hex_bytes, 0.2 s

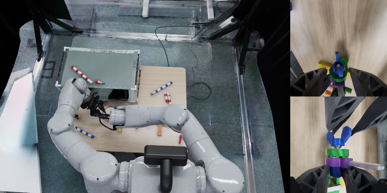R -186 1247 382, -26 92 29, 7 -28 96, 21. L -245 1234 396, 48 81 -34, 6 36 93, 34. Camera 1304, 0 92 38, 100 0 0

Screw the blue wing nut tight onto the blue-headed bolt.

800800800800800800E4F80C80984A7FB7CB7F1948
